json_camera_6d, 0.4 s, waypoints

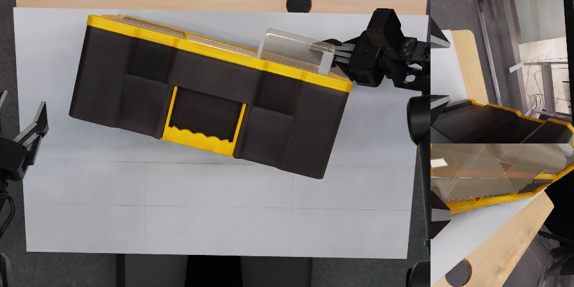R 189 -166 1078, -79 -22 57, 41 -88 24, 0. L -313 -64 975, 25 -89 39, 95 29 6, 56. Camera 1173, 0 21 -98
{"right": {"position": [0.189, -0.166, 1.078], "rotation": [-0.447, -0.425, -0.787, 0.413, -0.879, 0.240], "gripper": 0.000}, "left": {"position": [-0.313, -0.064, 0.975], "rotation": [0.163, -0.357, -0.920, 0.955, 0.292, 0.055], "gripper": 0.056}}

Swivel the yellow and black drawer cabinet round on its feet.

{"right": {"position": [0.192, -0.128, 1.088], "rotation": [-0.424, -0.387, -0.818, 0.414, -0.887, 0.205], "gripper": 0.000}, "left": {"position": [-0.313, -0.063, 0.976], "rotation": [0.174, -0.360, -0.917, 0.951, 0.301, 0.062], "gripper": 0.000}}
